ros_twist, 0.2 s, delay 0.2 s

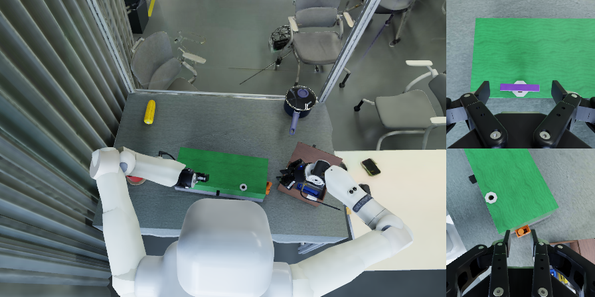R 406 -244 254, 27 46 -85, 87 -50 0, 32. L 417 124 200, 48 -5 -87, -10 -100 0, 86. Camera -22 -19 1273, 47 2 -88, 5 -100 1

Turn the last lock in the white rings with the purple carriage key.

right_twist: {linear: {x: 0.000, y: 0.000, z: 0.000}, angular: {x: 0.00, y: 0.00, z: 0.00}}
right_gripper: {position: 0.032}
left_twist: {linear: {x: -0.005, y: -0.004, z: -0.049}, angular: {x: -0.02, y: 0.01, z: 0.01}}
left_gripper: {position: 0.086}
